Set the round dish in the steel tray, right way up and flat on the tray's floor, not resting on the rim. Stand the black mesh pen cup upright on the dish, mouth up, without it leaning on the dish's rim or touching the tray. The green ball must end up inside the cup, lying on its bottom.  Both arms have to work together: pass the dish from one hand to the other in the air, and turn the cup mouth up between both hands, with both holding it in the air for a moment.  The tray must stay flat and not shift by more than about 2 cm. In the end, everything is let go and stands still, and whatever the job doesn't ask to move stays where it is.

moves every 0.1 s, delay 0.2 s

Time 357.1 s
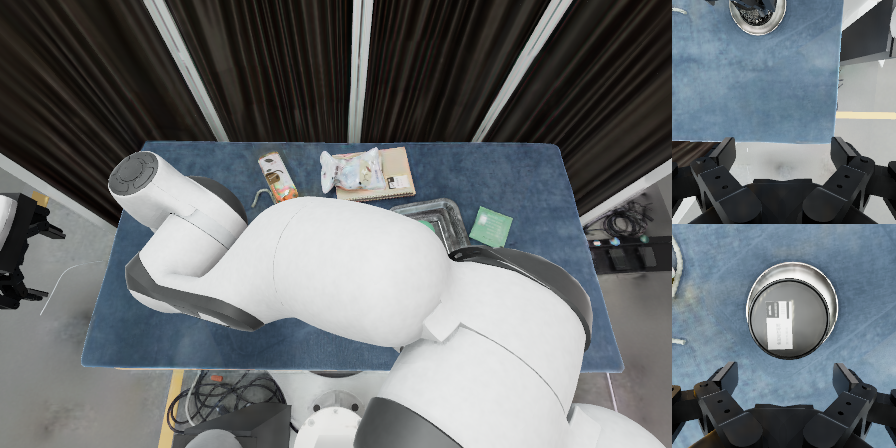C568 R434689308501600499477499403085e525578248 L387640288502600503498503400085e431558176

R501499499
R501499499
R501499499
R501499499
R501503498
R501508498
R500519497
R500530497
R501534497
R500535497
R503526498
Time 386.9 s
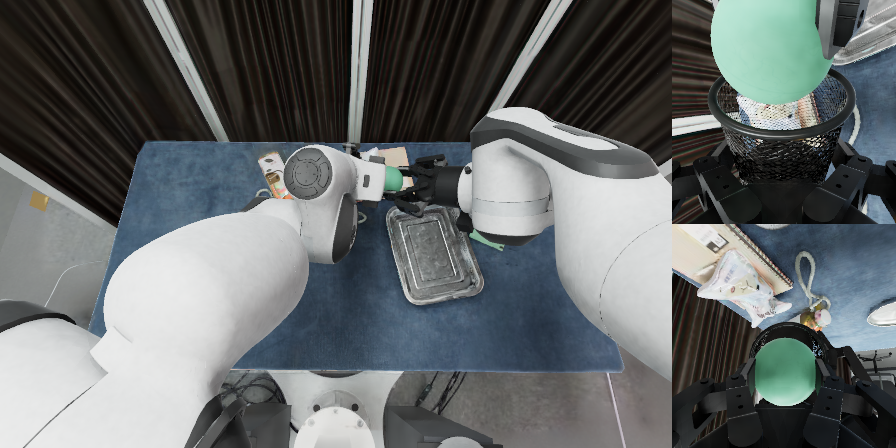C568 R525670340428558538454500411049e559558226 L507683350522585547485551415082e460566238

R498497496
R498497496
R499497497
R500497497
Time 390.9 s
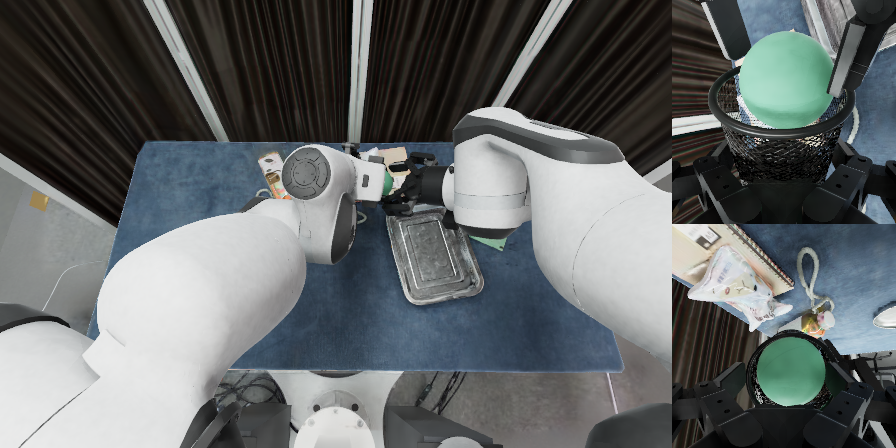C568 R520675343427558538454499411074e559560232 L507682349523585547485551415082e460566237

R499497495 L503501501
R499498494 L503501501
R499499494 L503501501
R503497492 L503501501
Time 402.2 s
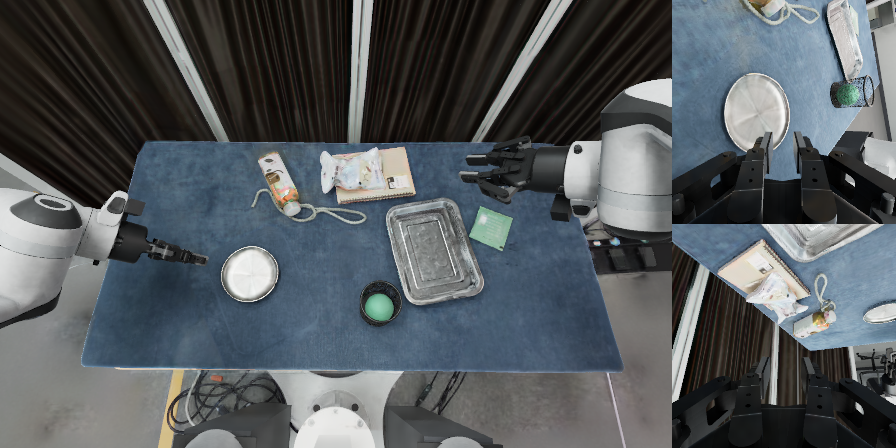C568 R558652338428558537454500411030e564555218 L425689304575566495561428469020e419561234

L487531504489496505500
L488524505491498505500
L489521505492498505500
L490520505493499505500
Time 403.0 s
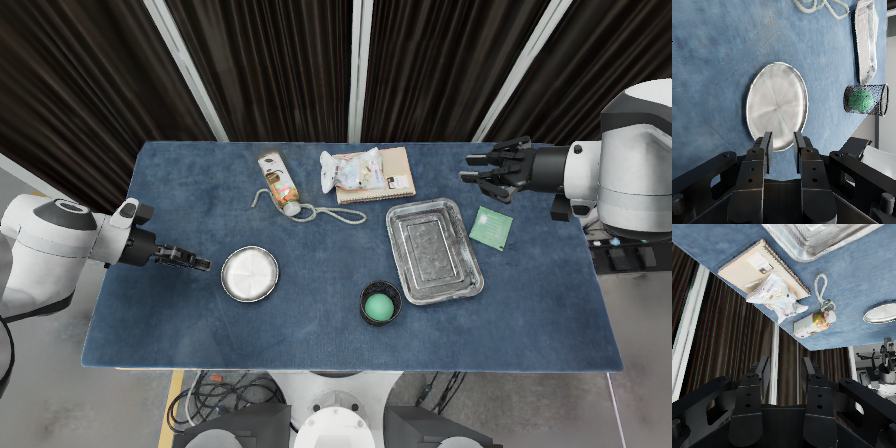C568 R558653338428558537454500411030e564555218 L423699304575566491564425483020e416565242

L491516504495500505500
L491513504496500504500
L491511504496500504500
L491510504496500504500
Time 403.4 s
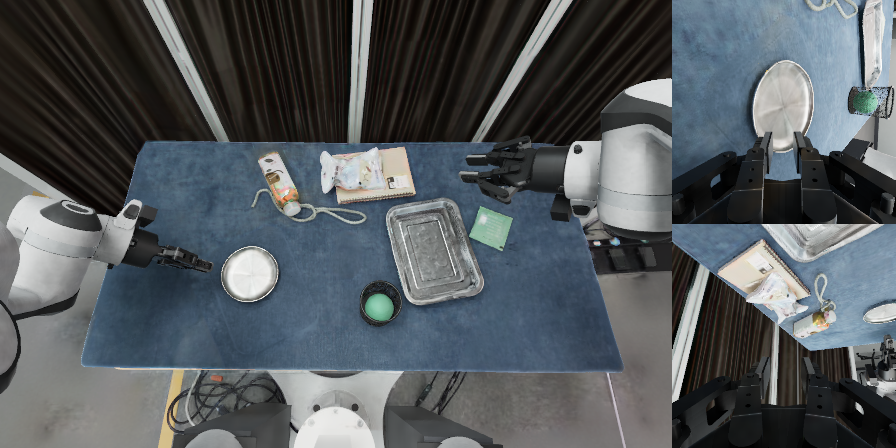C568 R558653338428558537454500411030e564555218 L423701304574567491565426485020e415566244

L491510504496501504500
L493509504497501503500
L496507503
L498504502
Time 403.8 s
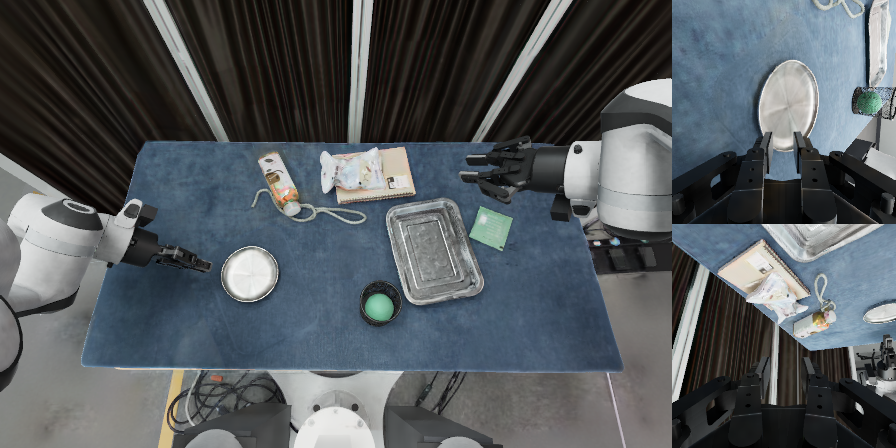C568 R558653338428558537454500411030e564555218 L422703304573568489567427487020e415567245

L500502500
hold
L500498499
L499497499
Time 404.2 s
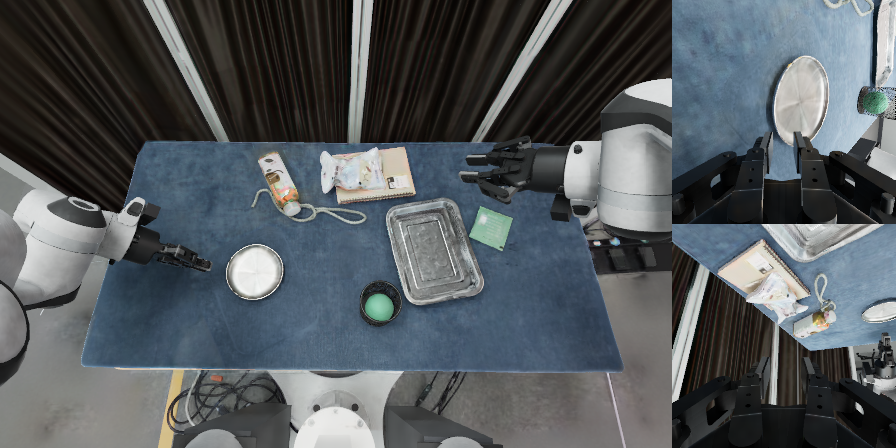C568 R558653338428558537454500411030e564555218 L421705305572569488568427488020e415568247

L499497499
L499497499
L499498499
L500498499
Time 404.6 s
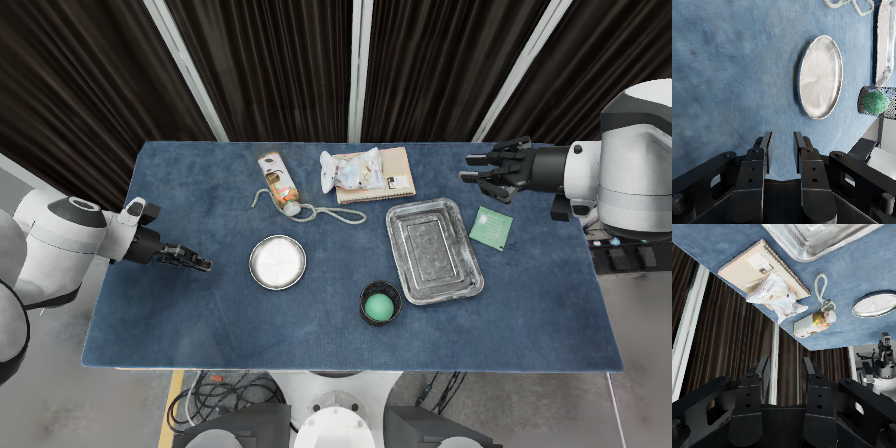C568 R558653338428558537454500411030e564555218 L421705305572569488568427488020e414568247

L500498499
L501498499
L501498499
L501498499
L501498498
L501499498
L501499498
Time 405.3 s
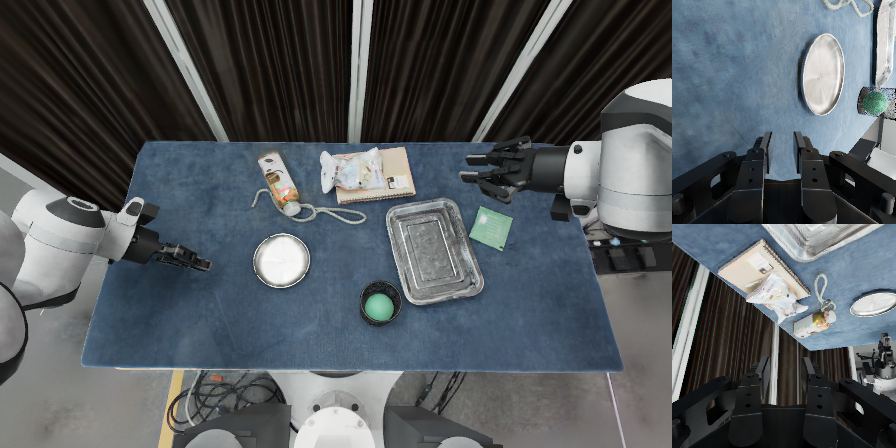C568 R558653338428558537454500411030e564555218 L421704306572569488568427488020e414568246

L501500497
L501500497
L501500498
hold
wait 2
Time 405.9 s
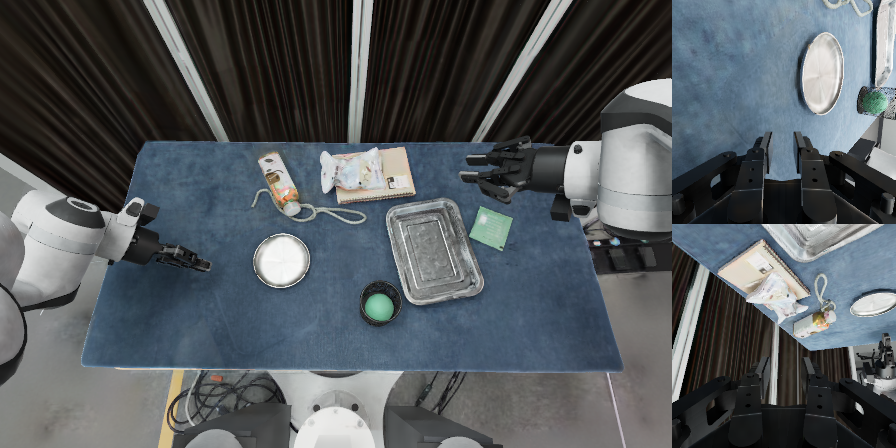C568 R558652338428558537454500411030e564555218 L421704305572569488568427488020e414568246

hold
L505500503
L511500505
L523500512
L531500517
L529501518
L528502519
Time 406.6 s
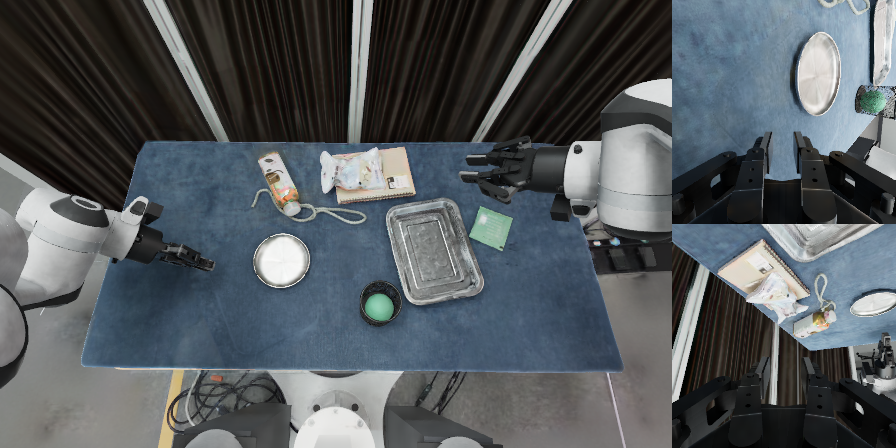C568 R558653338427558537454500411030e564555218 L424704306572568487567427486020e415568246

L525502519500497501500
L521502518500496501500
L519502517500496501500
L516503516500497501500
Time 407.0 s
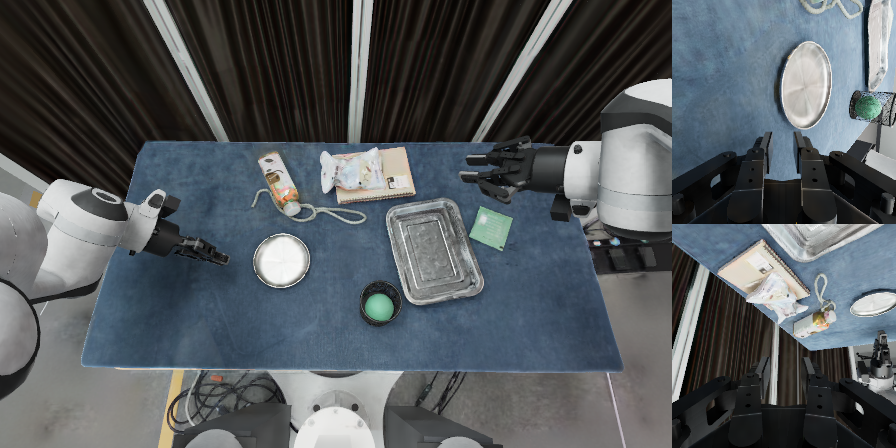C568 R558653338427558537454500411030e564555218 L432703309572568486567427485020e417568247

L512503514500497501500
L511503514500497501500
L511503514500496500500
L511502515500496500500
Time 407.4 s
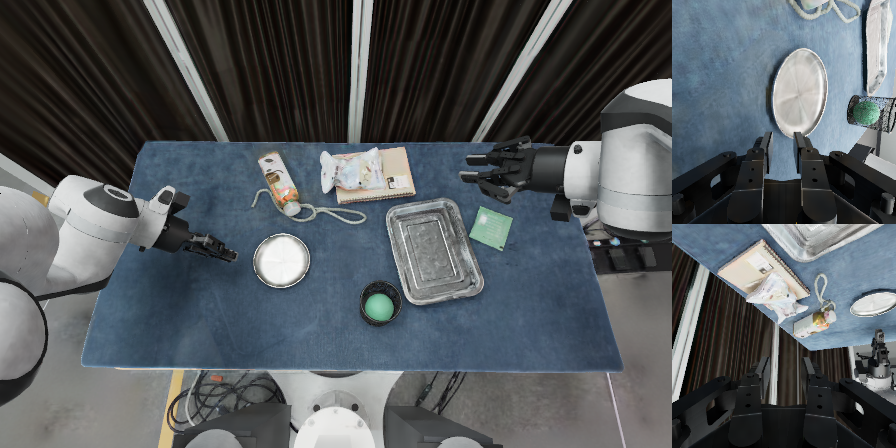C568 R558653338427558537454500411030e564555218 L436703311571568486567427485020e419568248

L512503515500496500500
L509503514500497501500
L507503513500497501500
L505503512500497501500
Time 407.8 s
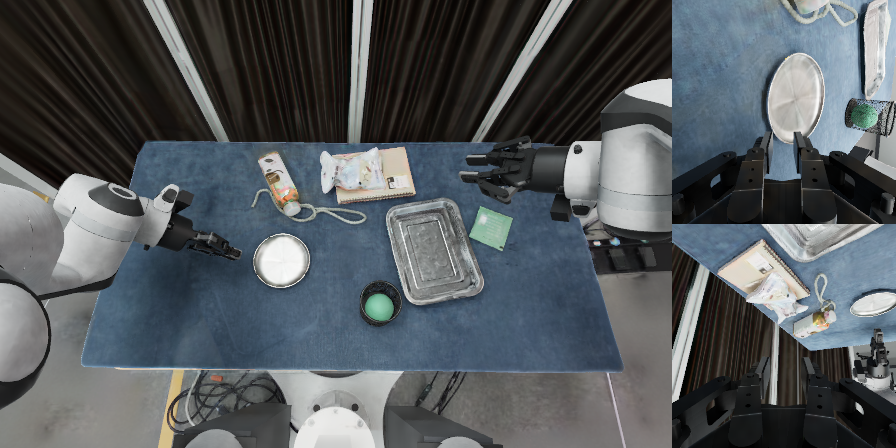C568 R558653338427558537454500411030e564555218 L438703312572568486567427486020e419568248

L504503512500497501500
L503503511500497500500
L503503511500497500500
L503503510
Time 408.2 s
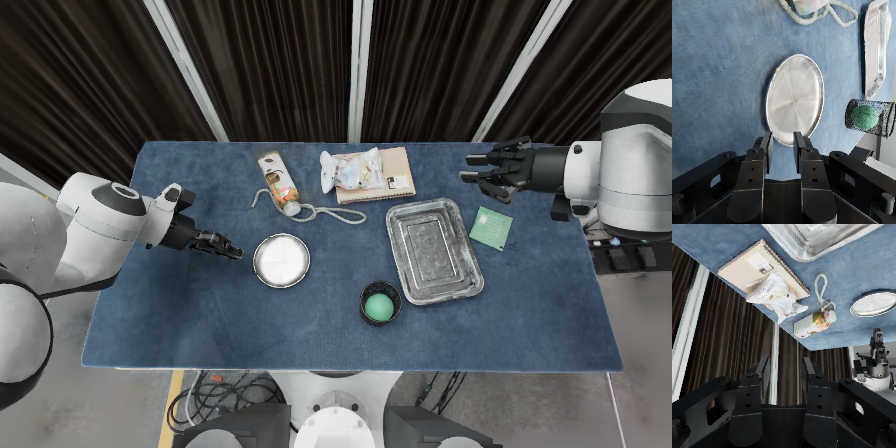C568 R558653338427558537454500411030e564555218 L439703312572569486567427486020e420568248

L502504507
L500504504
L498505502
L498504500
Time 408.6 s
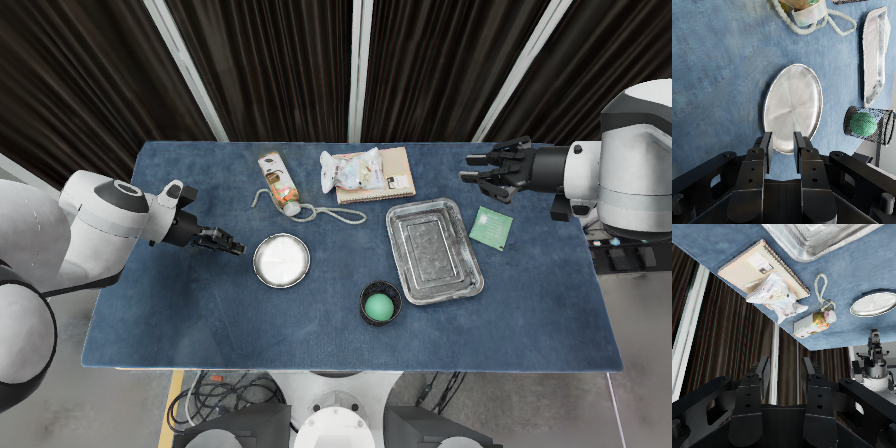C568 R558653338427558537454500411030e564555218 L440703315572569488568427487020e420568248

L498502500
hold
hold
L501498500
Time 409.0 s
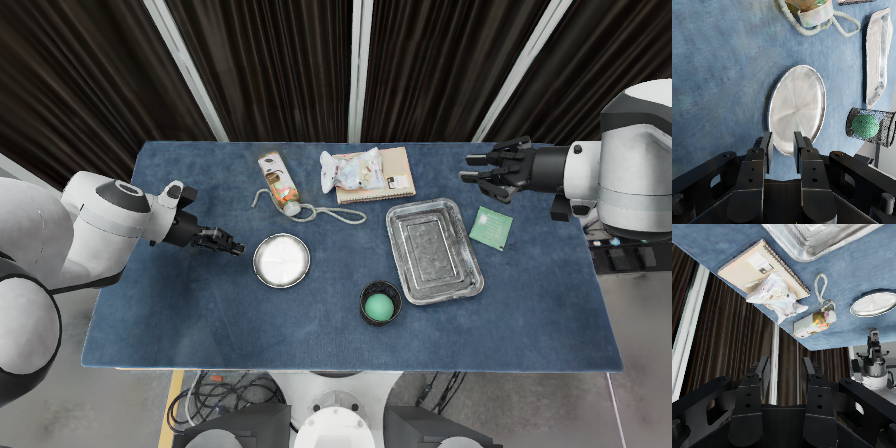C568 R558653338427558537454500411030e564555218 L439704315572569488568427488020e420569249

L501498499
L501498499
L501498499
L501498499
L501498499
L501498499
L503502499
L505506499
L510514500
L514523501
L516529501
L515533502
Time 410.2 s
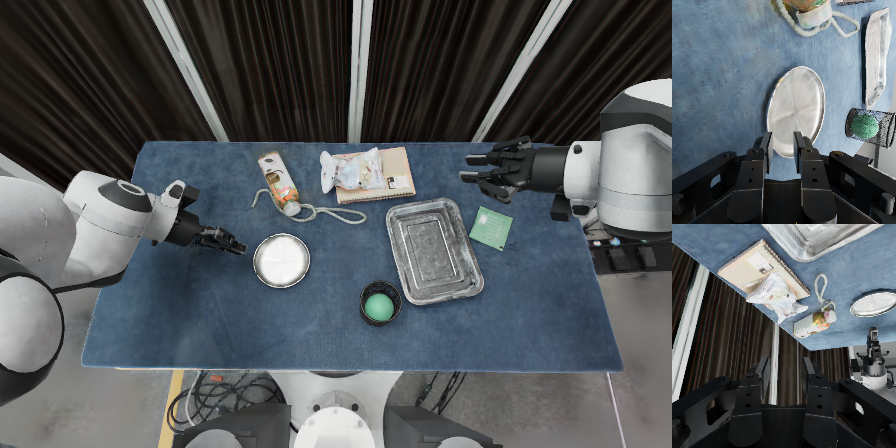C568 R558653338427558537454500411030e564555218 L441705315572568488567427487020e420570250

L512530502
L509525502
L506520503
L504516503
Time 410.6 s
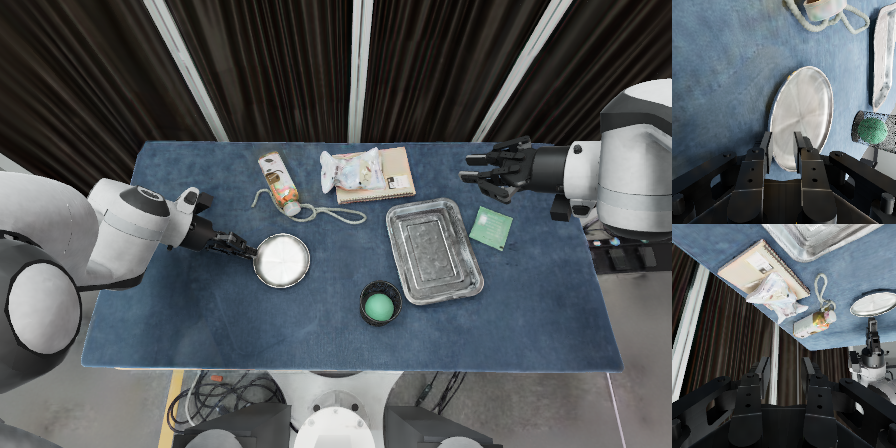C568 R558653338427558537454500411030e564555218 L446712315572568487567426488020e420573254

R496501500497501501500 L503513503
R493501499495501501500 L502511503
R485503496490503501500 L501509504
R479504494485505501500 L501509504
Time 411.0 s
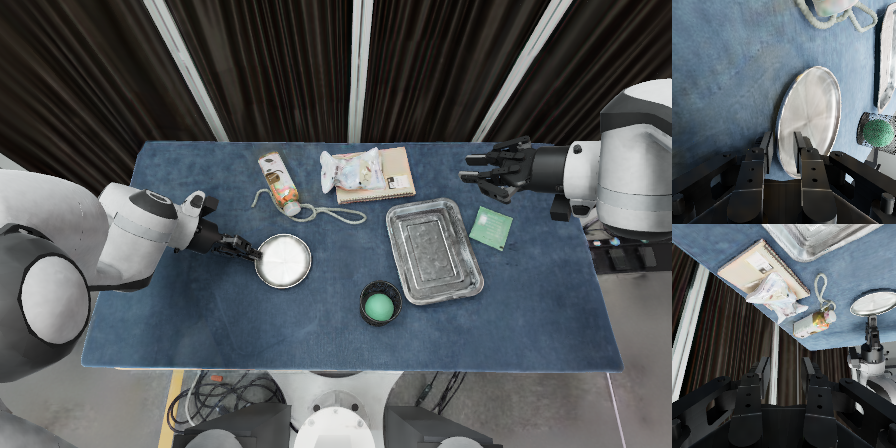C568 R558653338427558537454499411030e564555218 L447715314572568487567426488020e421574256

R474506491481506501500 L501509504
R471507488479506501500 L501509504
R471507486478506500500 L501509504
R472507484477506500500 L501509504
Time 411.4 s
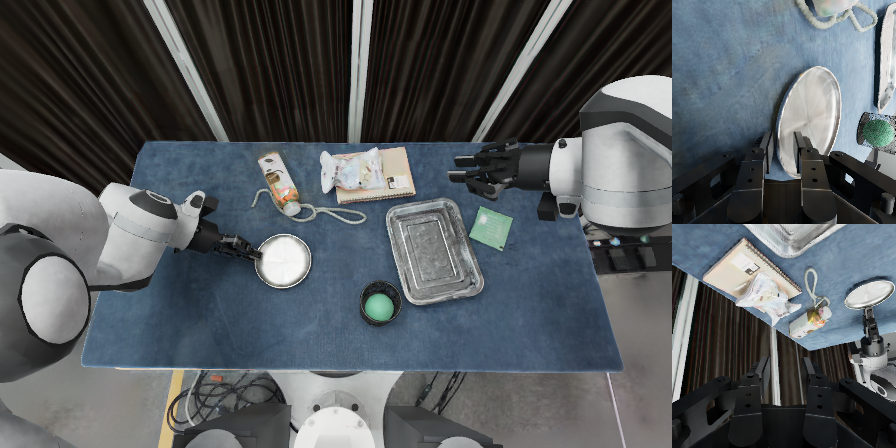C568 R552654338427560534450488414030e563555218 L447715314572568487567426488020e421574256

R473507483477507500500 L501507503501499501480
R474506484477507500500 L501505503501499501480
R474506484477507499500 L501504502500500501484
R474506484477507499500 L500502500500500500493
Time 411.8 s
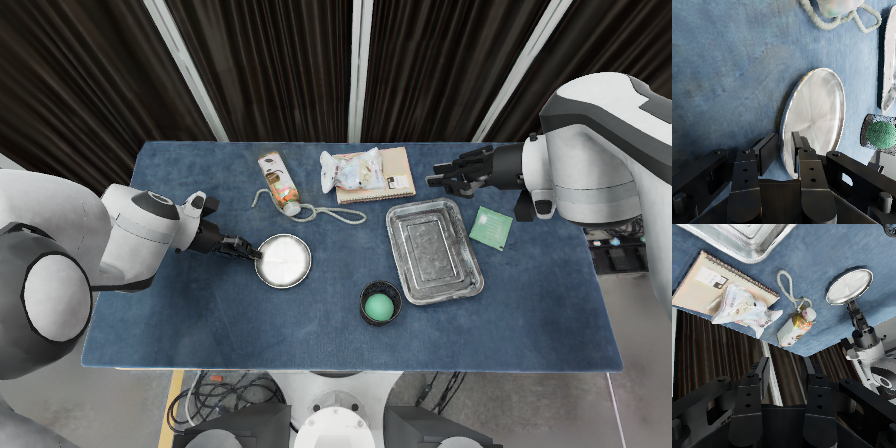C568 R542656335427564525446469421030e561555218 L447717315572568488567427487012e420575257

R474505485477507499500 L497498498
R474505486477507499500 L496493498
R474505486477507500500 L496478498
R474506487477506500500 L496463498
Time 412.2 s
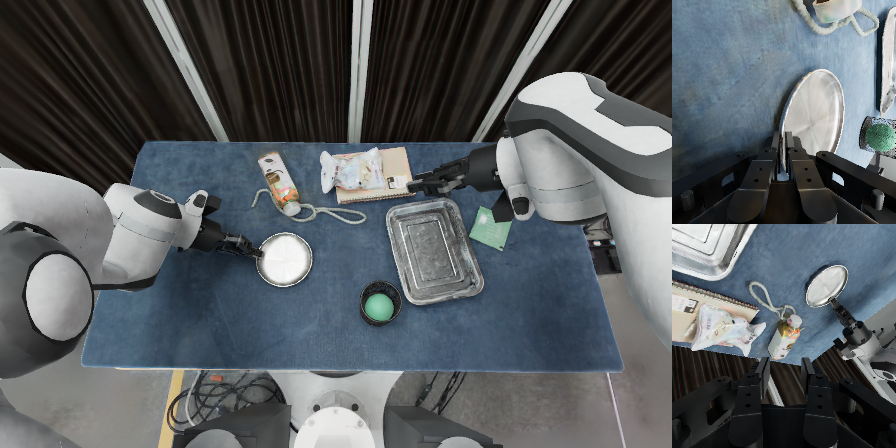C568 R533658332427567516442453433030e560555219 L448716316572568489567427487004e421575257

R476506488478505500500 L496449498499496501496
R478505489479504501500 L497437495499494500496
R482504491481504501500 L498436490498493500497
R483504492482504501500 L500433485498491499497
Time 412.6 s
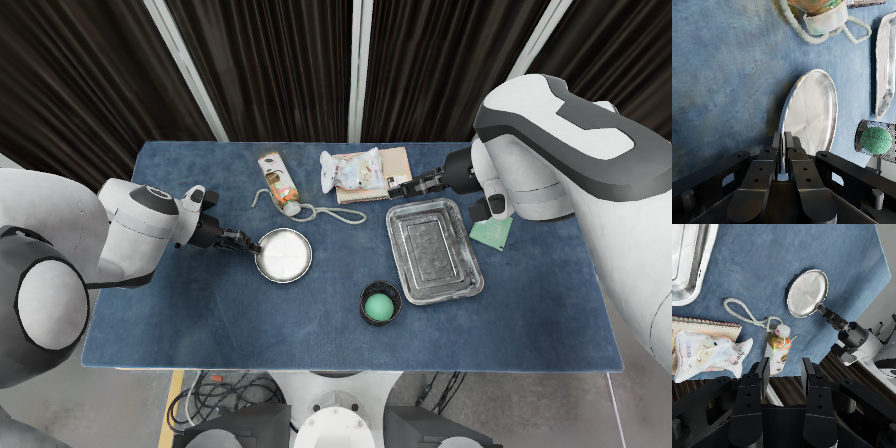C568 R526659328428569509439442446030e559556219 L448713318572568490567427487003e421573256

R483504492482503500500 L501432483497490498497
R483504492483503500500 L502434482497489497497
R482505491482503500500 L512437480498487496497
R481506491481503500500 L521440479498486496497
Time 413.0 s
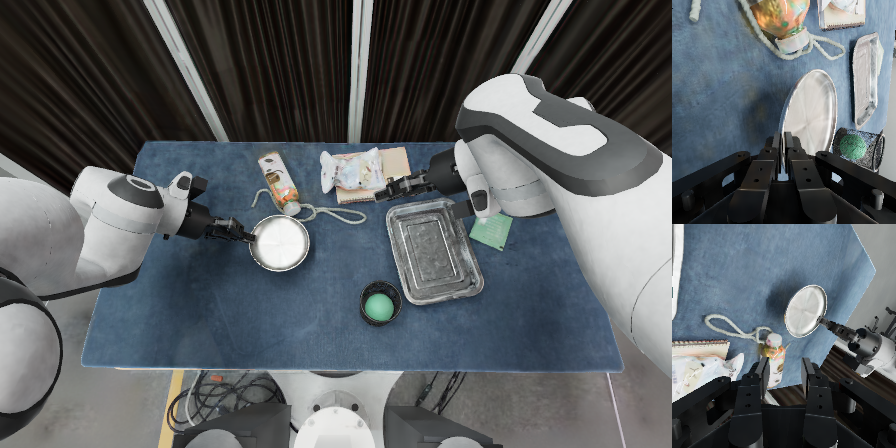C568 R519661326426568502437433460030e558556222 L447698320572569496569428492003e424565244

R485506492483502500500 L524450477498488496497
R487507494484502500500 L530459476498490497497
R491507495486502500500 L531468477498491498497
R493507495487501500500 L529476479498491499497
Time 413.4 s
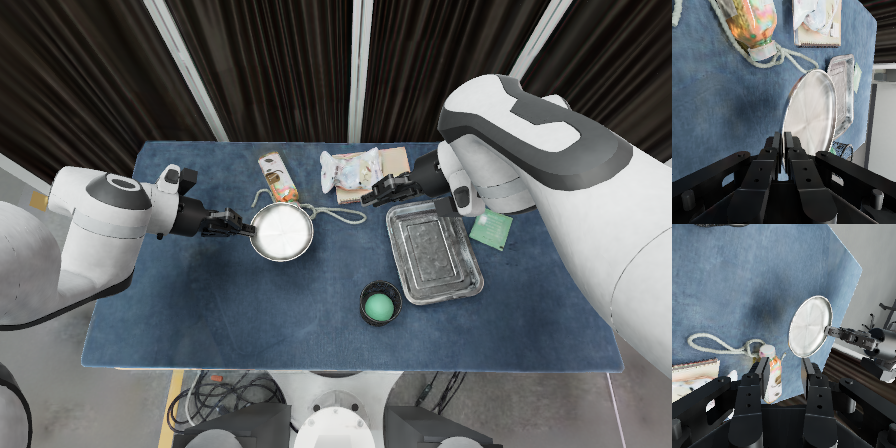C568 R513663324425567495437427472030e558557225 L452685319574567505567426500003e427559233

R495506495489501500500 L526480481498492499497
R496505496490500499500 L521482482498493499497
R497503496491500499500 L515484483499495500497
R497501496492499499500 L511484485499496500497
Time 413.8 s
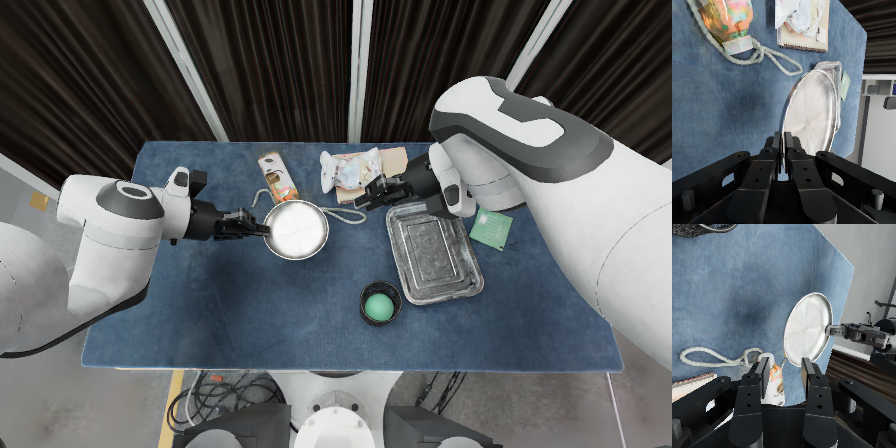C568 R510665324425565492437425481030e558558228 L460680317575566510566425505003e430557226

R498501496493499499500 L510485486499496500497
R499501496493499499500 L510485486499496499497
R499501496493499499500 L511486486499496499497
R499501496493499499500 L511486486499496499497
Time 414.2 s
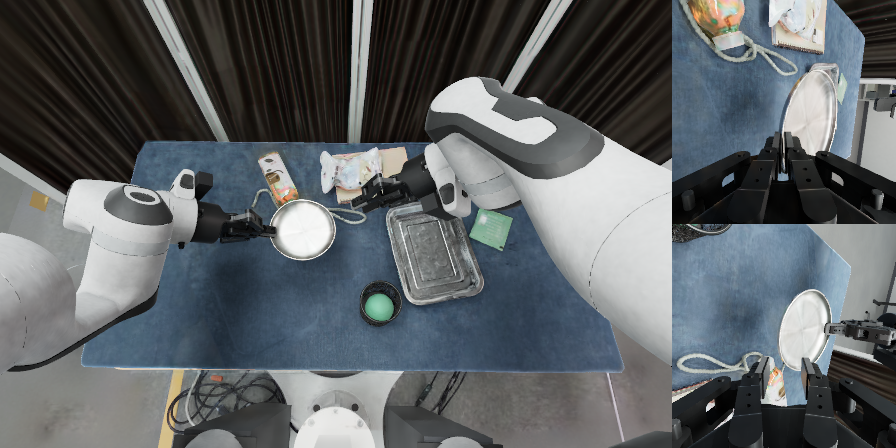C568 R508666323424564490437424485030e558559229 L463679316574566512566425507003e432556223

R499501496494499499500 L509487486499497499497
R500500496495499499500 L506487487499497500497
R501499496495498499500 L504488488
R502499496496498499500 L502488488
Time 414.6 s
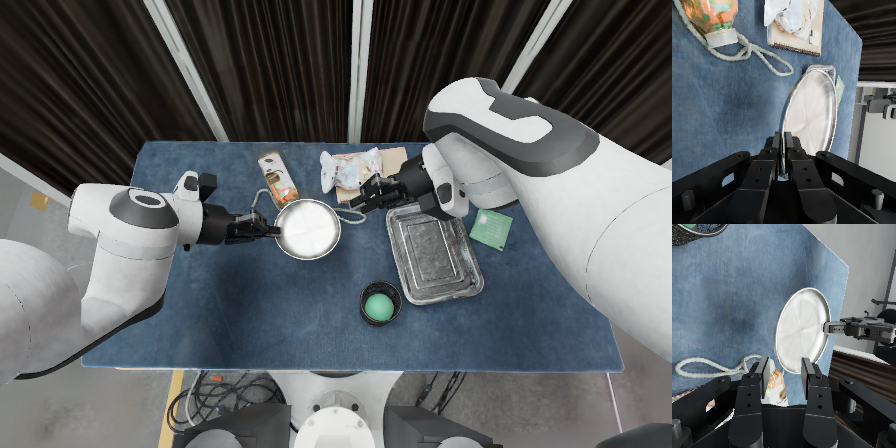C568 R508667323424564489437423487030e558559230 L466678316574566513565425508003e433555221

R502498496496498499500 L502489488
R502498496496499499500 L502489488
R502498497497499499500 L502489490
R502499499 L502490493
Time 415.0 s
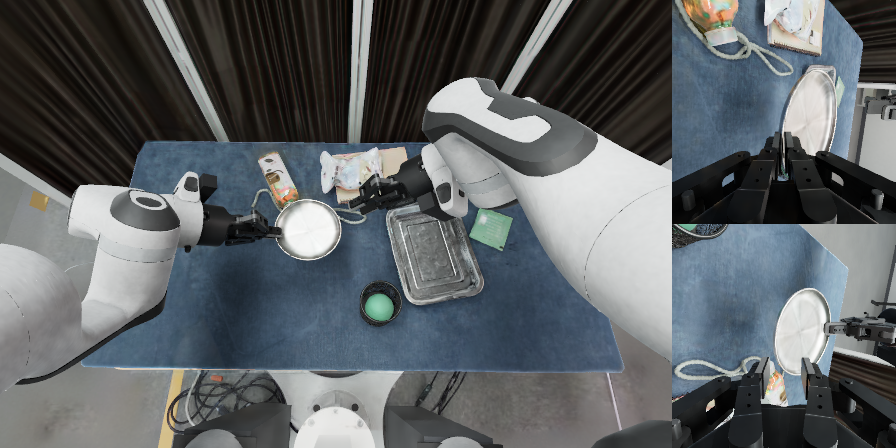C568 R507667323424564488437423488030e558559231 L466678315574566514565425510003e433555220

R502500500 L502492496
R502500500 L501496498
hold
hold
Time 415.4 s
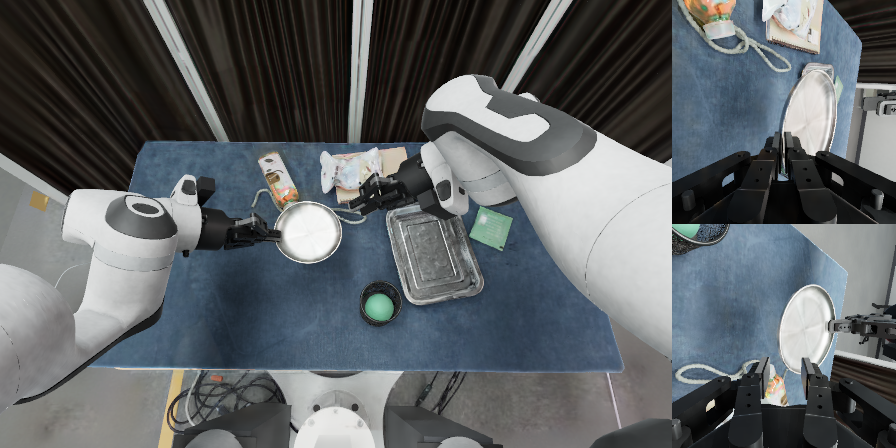C568 R507666322425564486437423489030e559559231 L466675312573566515565425511003e434554215

L501502502
L500502502
L500502502
L500502503
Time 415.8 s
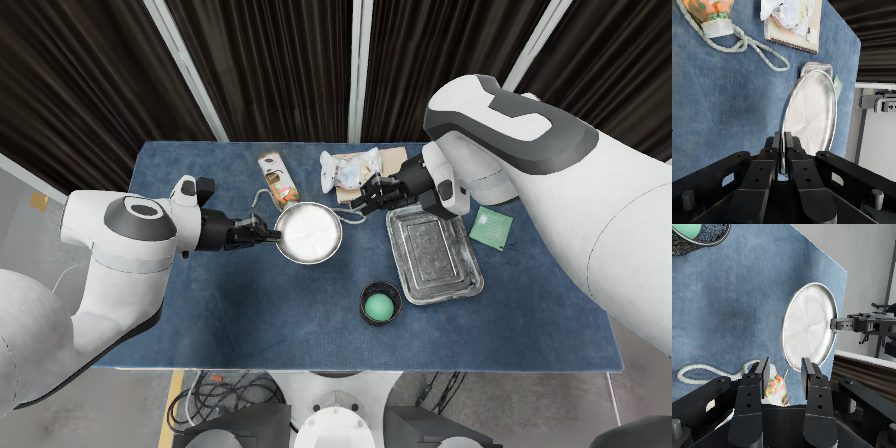C568 R508666322425564486437423489030e559559231 L466675312574566515565425510003e434554214

L499502503
L499502503
L499501503
L499500504
L499499504
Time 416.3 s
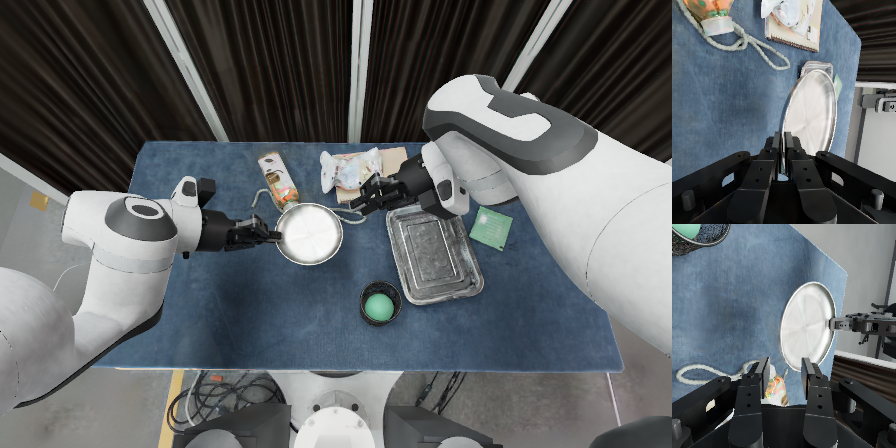C568 R508666322425564486437423489030e559559231 L467675312574566514565425511003e434554215

L499499503
hold
hold
hold
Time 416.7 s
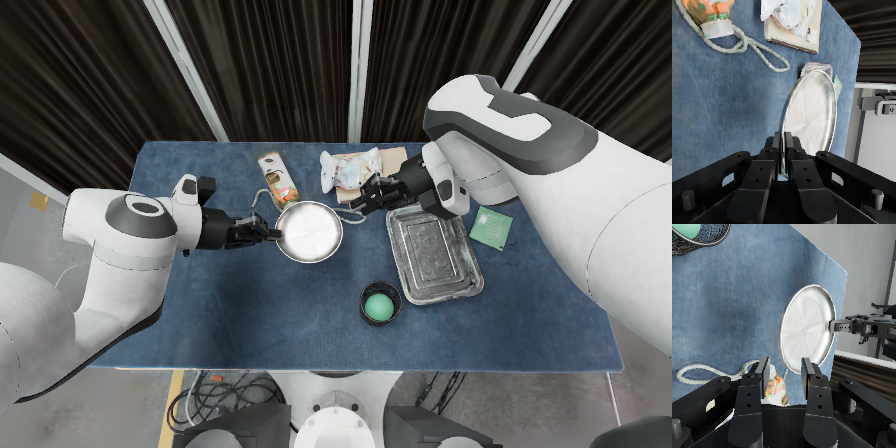C568 R508666322425564486437423489030e559559231 L467675313574566515565425511003e434554216

hold
R498503498
R495506496500500501500
R490514492499500503500
R485521488499500505500
R481527486499501506500
R479529486499501506500
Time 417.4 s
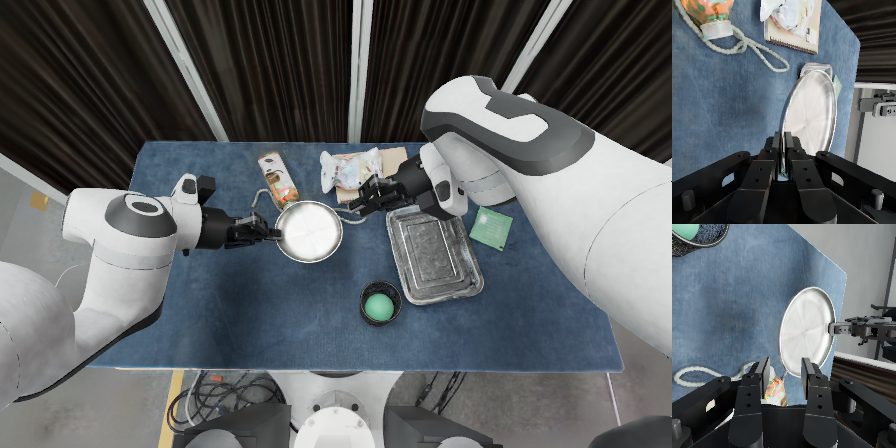C568 R507667321424564485437423489030e559560231 L467675313574566515565425510003e434554216

R480527490500502504500
R481523493500502503500
R484517497
R487513499
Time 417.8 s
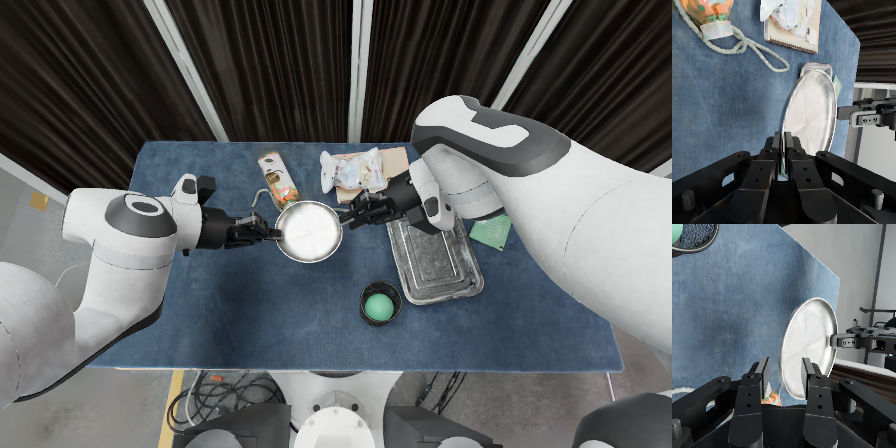C568 R501674317421559482442419491030e559561234 L467675313574566515565425510003e434554216

R492509500
R495507501
R497506501
R497506501
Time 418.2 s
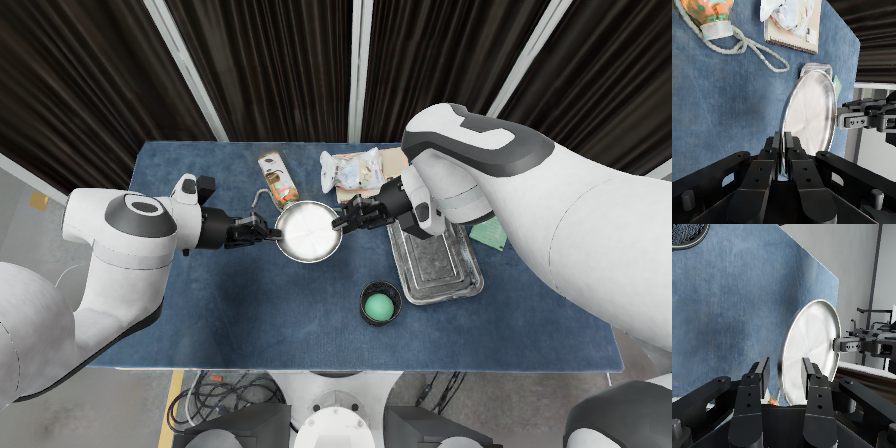C568 R498676316421558482443419491030e558562236 L466675313574566515565425510003e434554216

R497506501502502500470
R497506501502502500470
R498506500502501500473
R499504499501501500484
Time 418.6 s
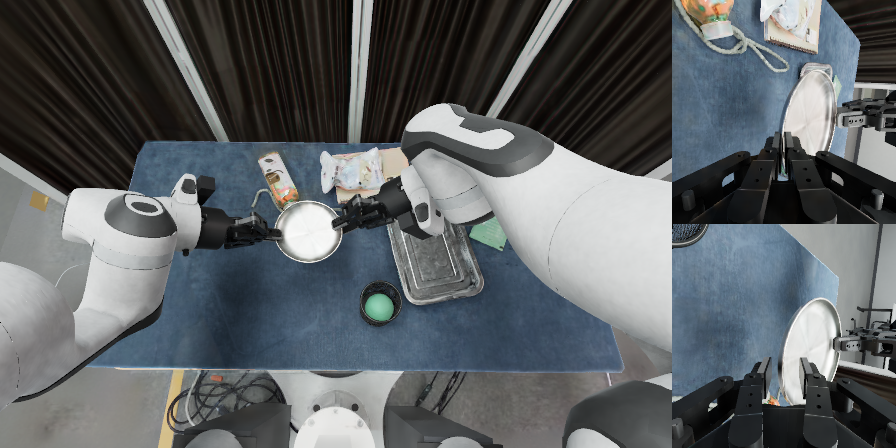C568 R498676317420558483443419491021e558562236 L466675313574566515565425510003e434554216

R500502499500500500493
hold
hold
hold
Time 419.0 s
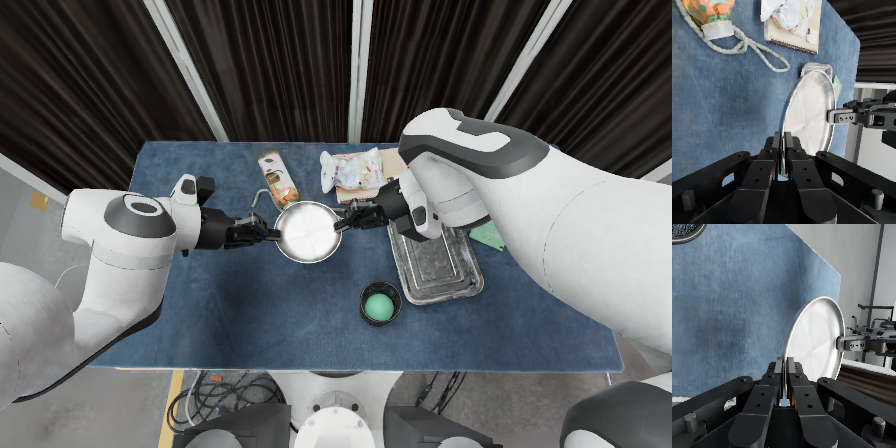C568 R498678317420558484442419491003e558562236 L466675313574566515565425510003e434554216

hold
hold
hold
hold
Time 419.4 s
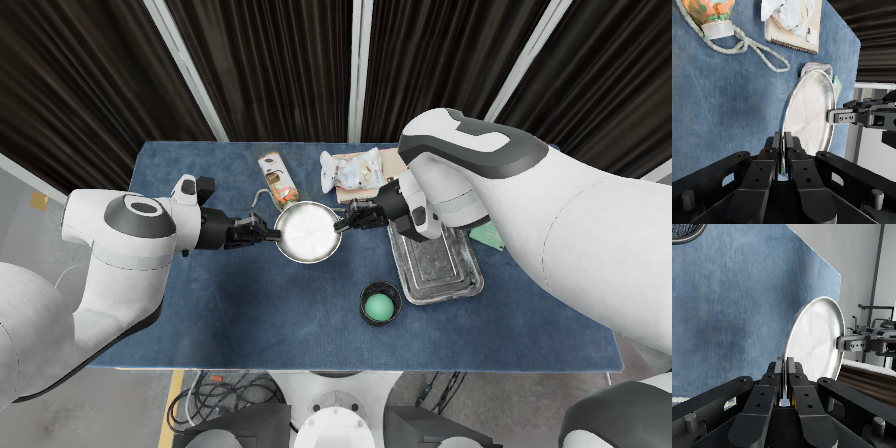C568 R497678316420558484442419491003e558562236 L466675313574566515565425510003e434554216

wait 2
L501499500500500500525
L501499500500500500525
L501500500500500500522
L500500500500500500513
hold
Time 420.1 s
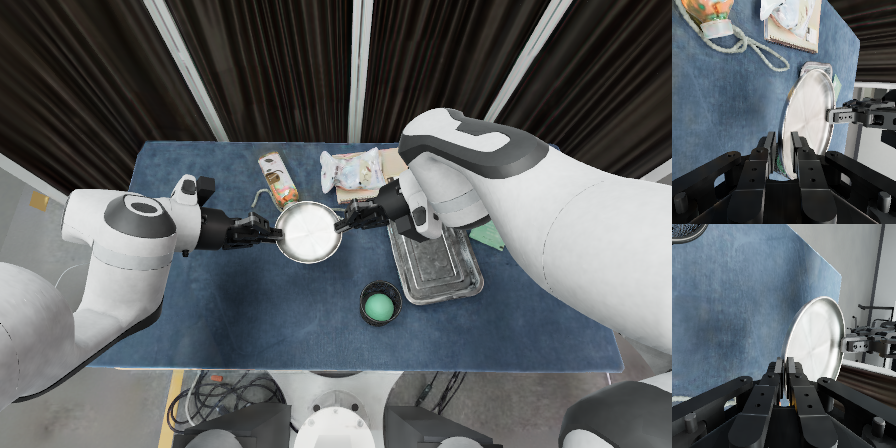C568 R498678317420558484442419491003e558562236 L466675313574566514565424510020e434554216

hold
hold
hold
hold
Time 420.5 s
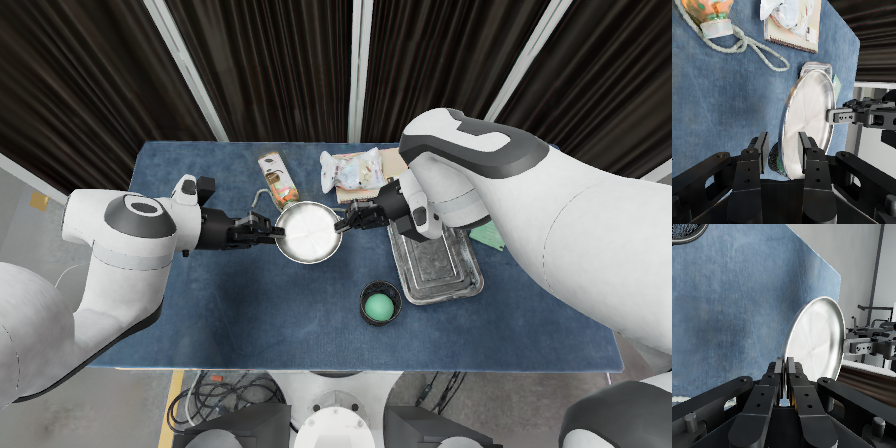C568 R498678316420558484443419491003e558562236 L466675312574565514565424510028e434554216

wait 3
L495496499
L491492499
L485486496500501501500
L480481493500503502500
R509502499500503498497 L489484490501507506500
R517503498500506498497 L500489488503511509500
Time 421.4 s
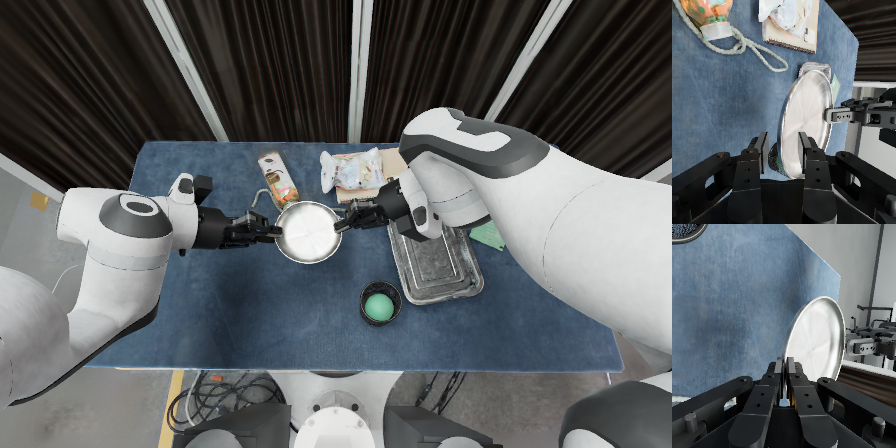C568 R498677316420558484443419490003e558562236 L465673312574566514565425509028e434554214

R531505496499511496497 L513496487504514511500
R543506494499515495497 L521502487504515512500
R549506491500517494497 L523506487504515512500
R551504489501519494497 L522509489504514512500
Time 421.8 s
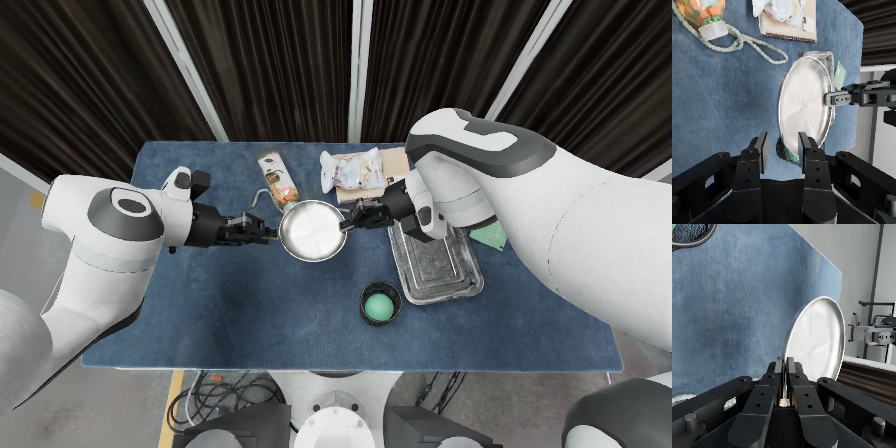C568 R502679317420559486442419494003e558561236 L465670310571570509571429499028e435554210

R551503487501520494497 L520509491504513512500
R550503486501520493497 L518509492505513513500
R538502487501516494497 L513508494504509510500
R538504488501516494497 L513507495504509510500
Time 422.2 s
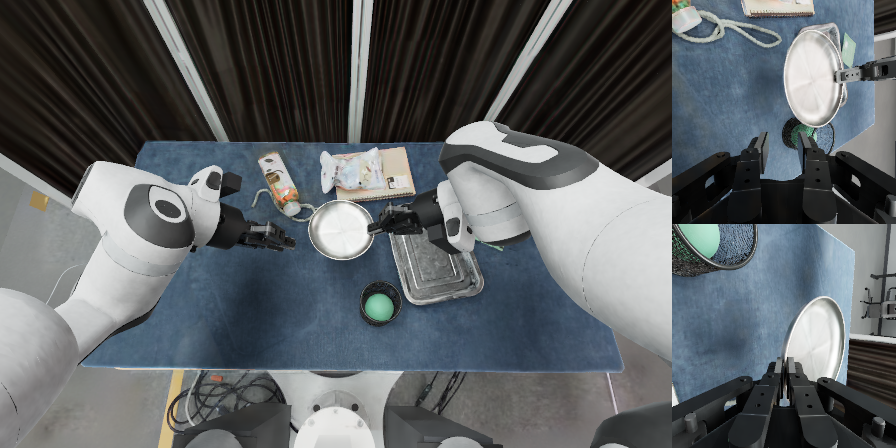C568 R517681316422562497438422504003e560559231 L473671306564577501576437485028e437554208

R539507488501517495497 L514507494504510510500
R544510488501519494497 L516508493505511512500
R537508489501516495497 L514506495504509510500
R539509488501516495497 L515506495504509510500
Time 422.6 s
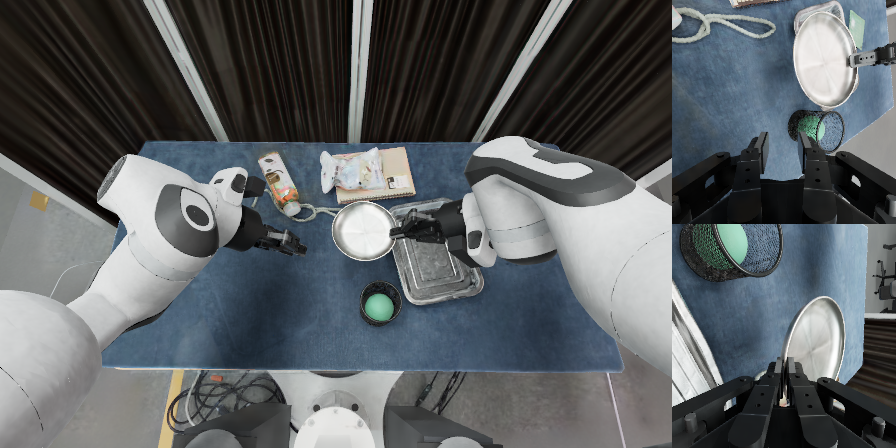C568 R528683315425566507435425514003e561558226 L478673304558582498579444474028e438554207

R540510489501517494497 L515506495504510510500
R545512489501519494497 L516506495505511511500
R537510489501516495497 L514505497504509509500
R539510488501516495497 L516505498505509509500
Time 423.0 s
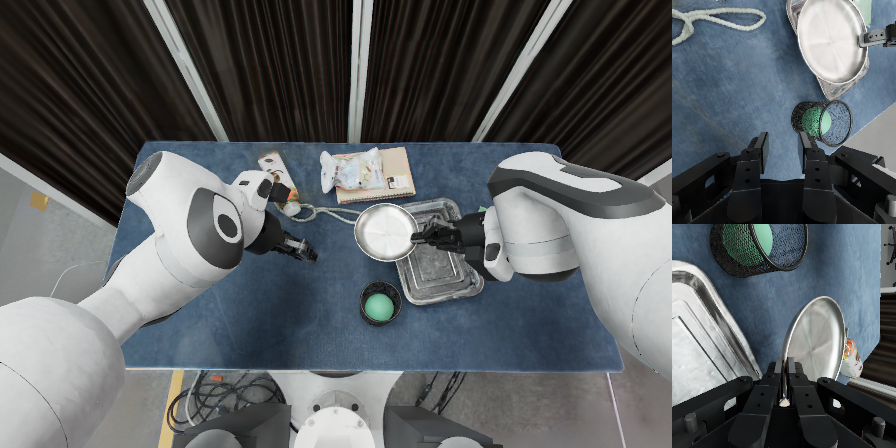C568 R540687313430569517435428524003e562557224 L483674301550586495579452463028e439554207

R541511488501516494497 L516505498505509510500
R545512488502517493497 L518506497505511511500
R537510488502514494497 L516505498504509509500
R537514488502513494497 L520506498505510510500
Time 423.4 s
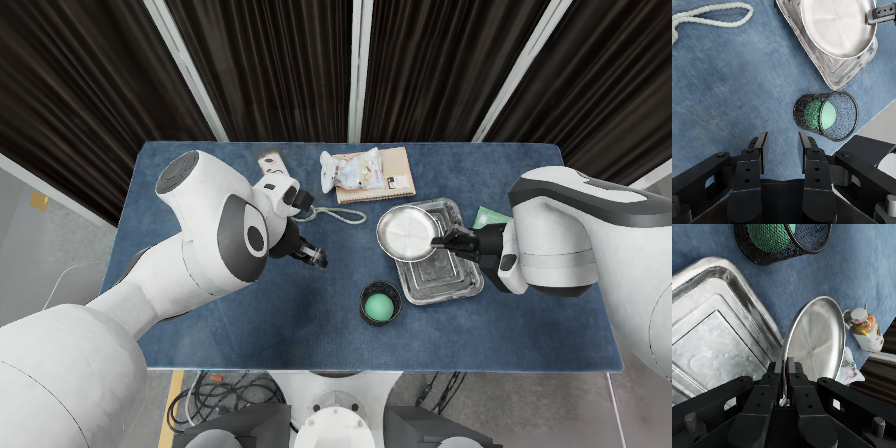C568 R551691312436572526437431535003e563557223 L488676299542590493578460452028e441554206

R537519488502513494497 L522507497506512511500
R534520489502512494497 L521508498505511510500
R526531490501509495497 L528509496505514512500
R519540491501507496497 L531511496506516513500
